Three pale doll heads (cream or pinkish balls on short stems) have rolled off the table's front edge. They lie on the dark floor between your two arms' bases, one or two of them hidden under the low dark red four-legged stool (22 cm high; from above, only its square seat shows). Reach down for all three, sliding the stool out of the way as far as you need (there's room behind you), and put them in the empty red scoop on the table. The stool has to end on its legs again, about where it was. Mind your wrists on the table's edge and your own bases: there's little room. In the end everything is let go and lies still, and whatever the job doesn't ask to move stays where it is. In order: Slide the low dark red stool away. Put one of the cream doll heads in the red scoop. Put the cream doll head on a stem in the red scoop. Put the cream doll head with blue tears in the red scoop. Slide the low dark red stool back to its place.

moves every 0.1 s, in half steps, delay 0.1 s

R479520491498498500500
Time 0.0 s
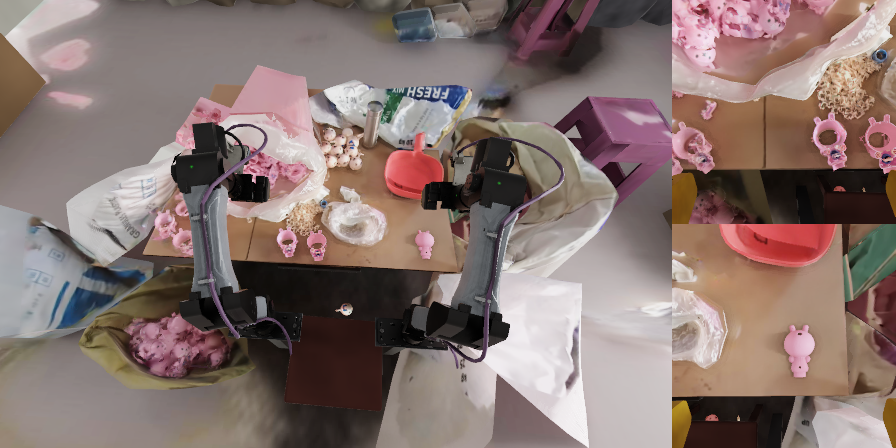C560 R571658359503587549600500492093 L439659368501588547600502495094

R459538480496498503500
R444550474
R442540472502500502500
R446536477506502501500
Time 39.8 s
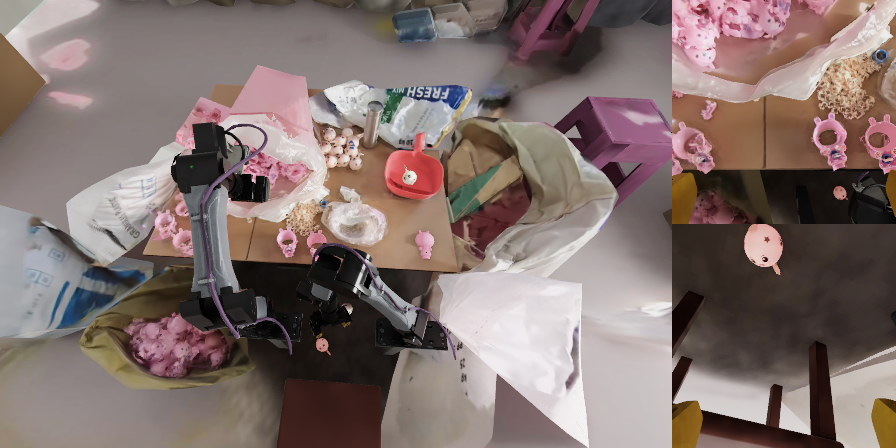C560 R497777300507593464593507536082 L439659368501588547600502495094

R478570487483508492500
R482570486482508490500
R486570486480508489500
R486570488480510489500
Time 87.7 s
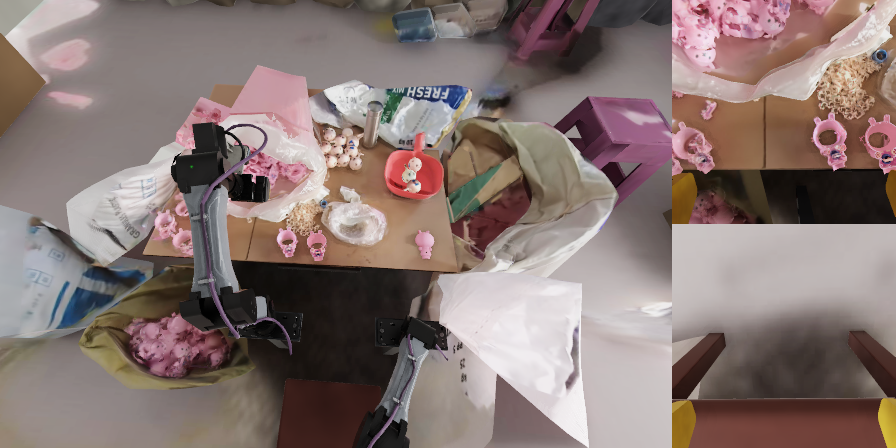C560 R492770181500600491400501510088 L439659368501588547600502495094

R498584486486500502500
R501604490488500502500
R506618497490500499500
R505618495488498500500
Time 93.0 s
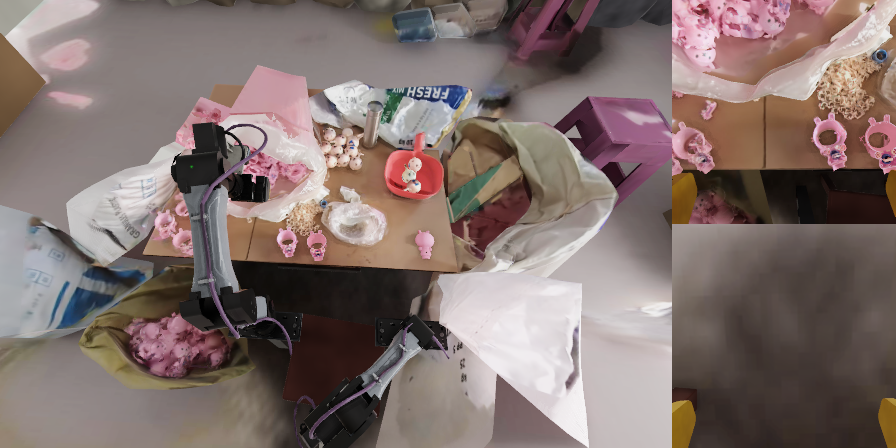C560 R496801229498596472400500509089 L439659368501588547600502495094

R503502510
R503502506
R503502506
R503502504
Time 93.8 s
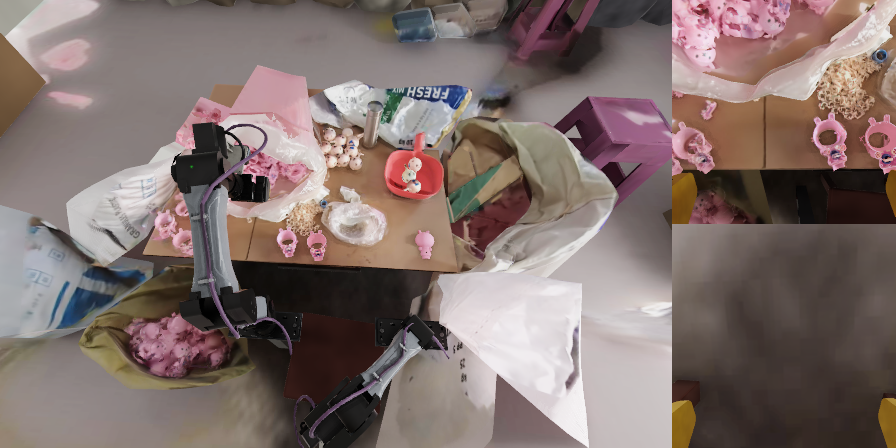C560 R497799232499597477401501510089 L439659368501588547600502495094

R493390449500498502500
R494388454500500502500
R500396468506500499500
R507404479508500499500
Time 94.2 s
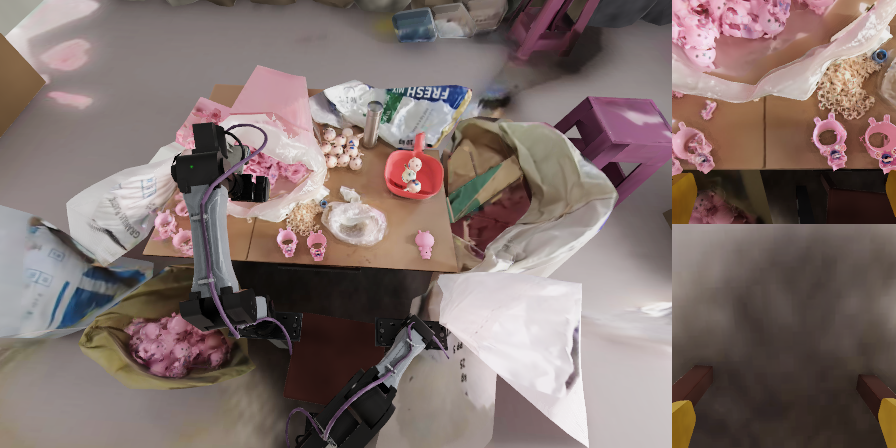C560 R495783228498598482401500510089 L439659368501588547600502495094

R510420482510500497500
R507430481506498499500
R503454475
R496470468
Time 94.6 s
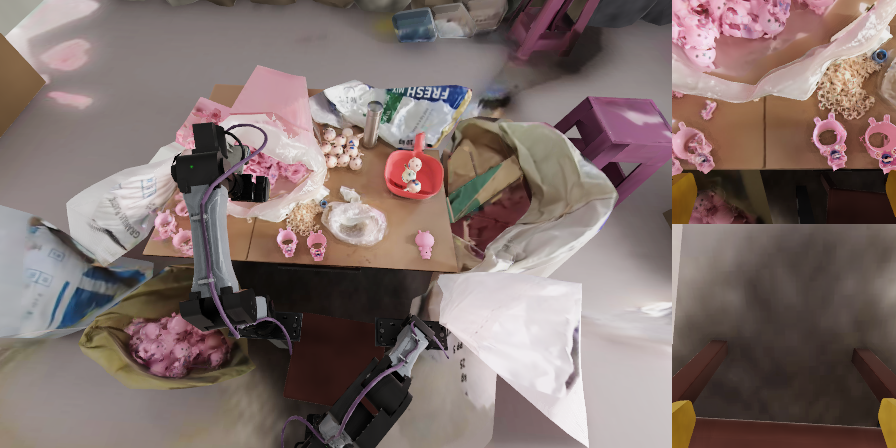C560 R497772230500599490401501510089 L439659368501588547600502495094

R490480461492500503500
R486482456489500506500
R483482450487498506500
R480482446485498508500
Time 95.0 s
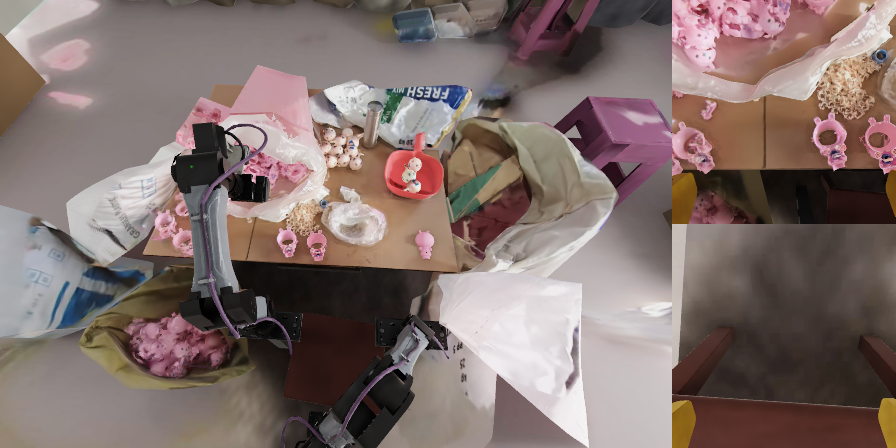C560 R498771232502600494401503511089 L439659368501588547600502495094

R481484452485498508500
R487488467489500506500
R491492479490500503500
R489494481492500503500
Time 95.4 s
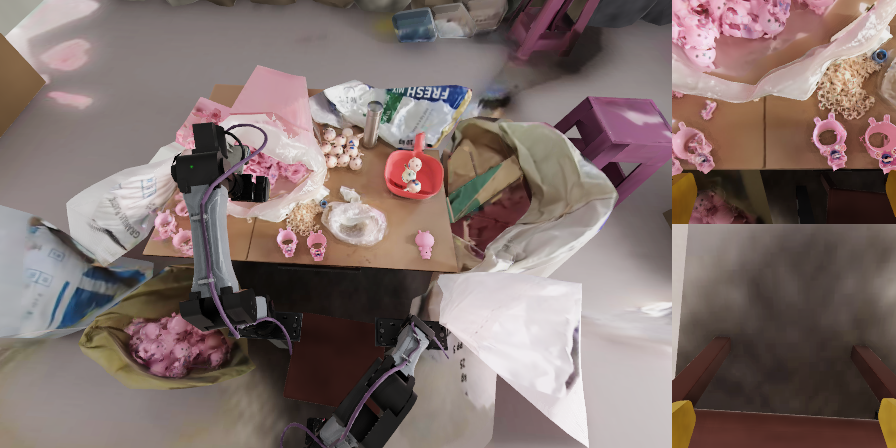C560 R497770228500600491400501510089 L439659368501588547600502495094

R492496485492500501500
R494498487494500501500
R499498492
hold
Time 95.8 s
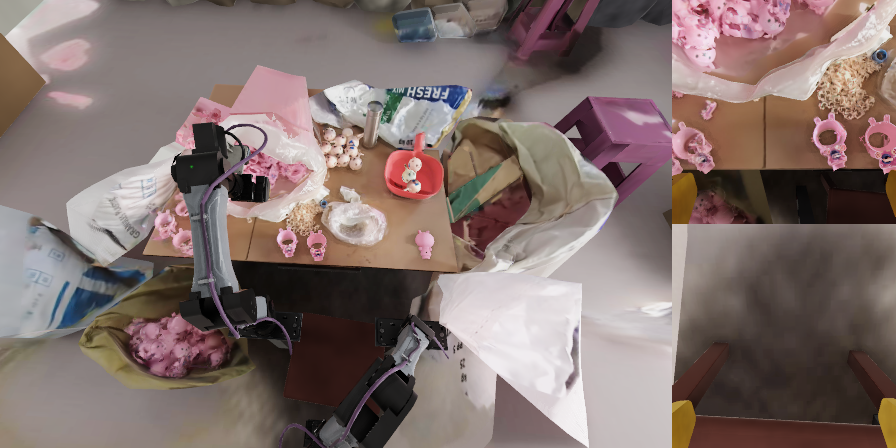C560 R496769227499599489401500510089 L439659368501588547600502495094

hold
hold
hold
hold
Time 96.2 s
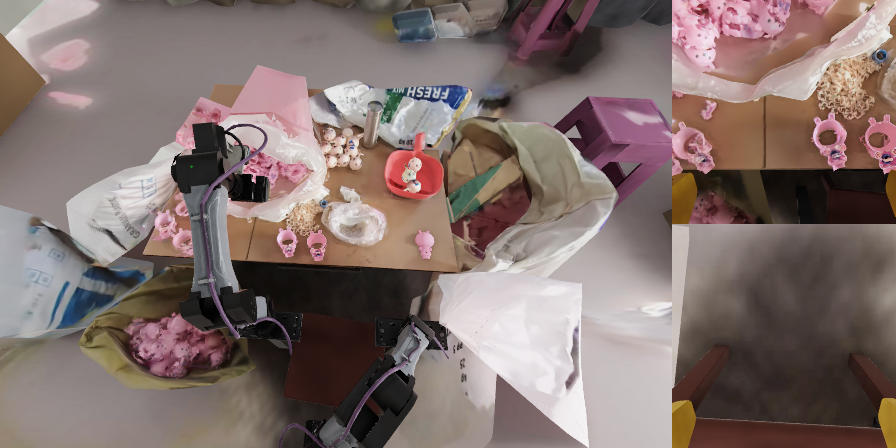C560 R496769226500599488401501510089 L439659368501588547600502495094

hold
hold
hold
hold
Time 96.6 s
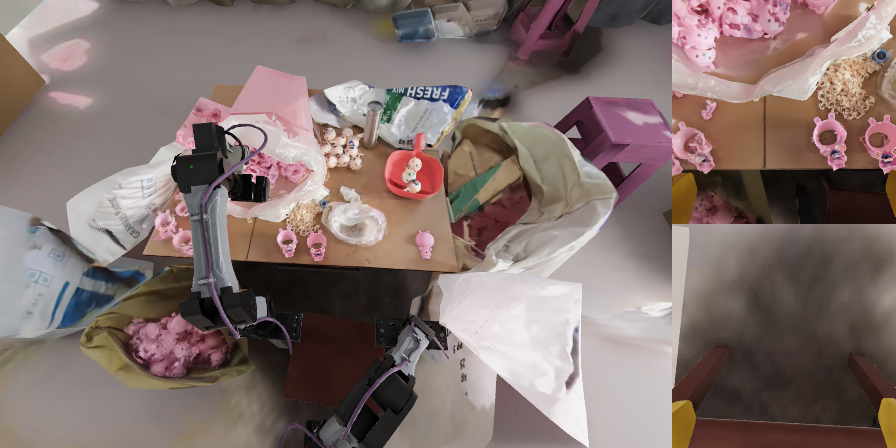C560 R496769226499599488401501510089 L439659368501588547600502495094

hold
hold
hold
hold
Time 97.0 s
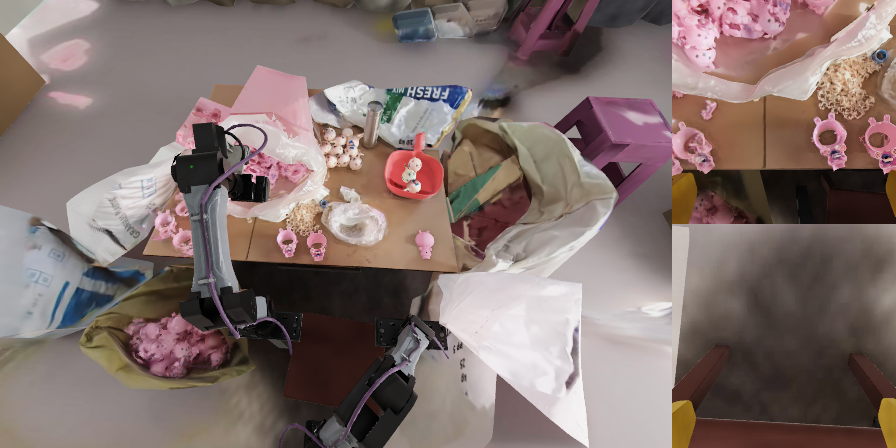C560 R496769226499599488401501510089 L439659368501588547600502495094

hold
hold
hold
hold
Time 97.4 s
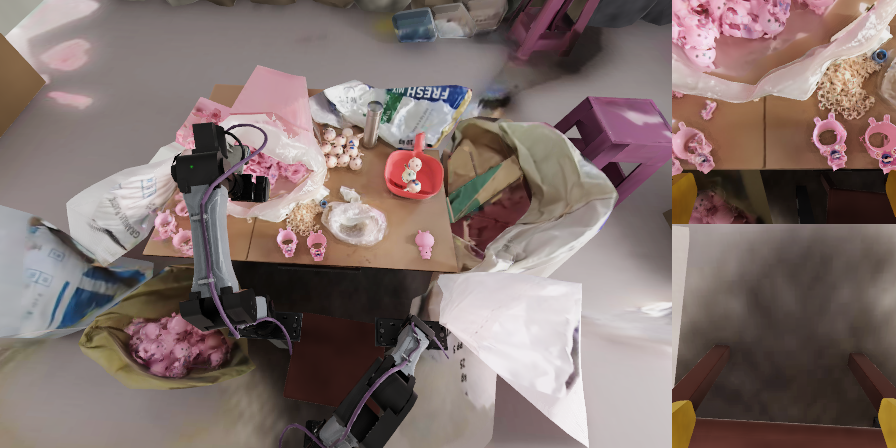C560 R496769226499599488401501510089 L439659368501588547600502495094

done
